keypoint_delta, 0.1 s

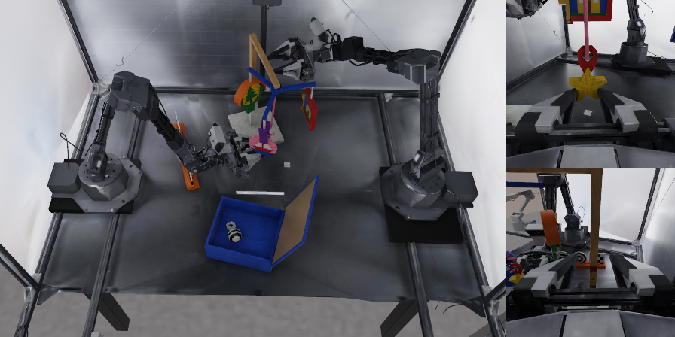R 64 944 1038, -95 -1 -31, -30 -4 95, 50. L 31 1081 827, 96 2 29, 29 0 -96, 31. Camera 1206, 0 82 57, 100 0 0

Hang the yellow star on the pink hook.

R500500500501500496499500504 L500503500490501529509502469
